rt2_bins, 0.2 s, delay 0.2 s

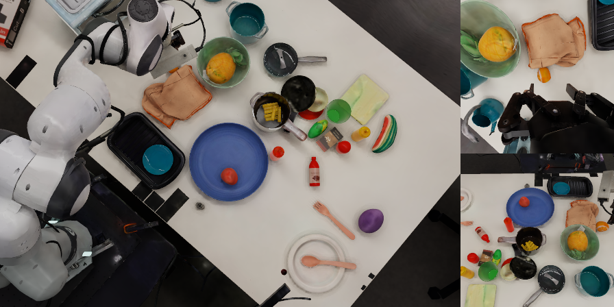R 625 148 116, 1 1 -100, -93 36 0, 82. Camera 415 -299 1410, 9 8 -99, 66 -75 0

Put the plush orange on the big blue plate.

0 128 129 126 128 128 133 16
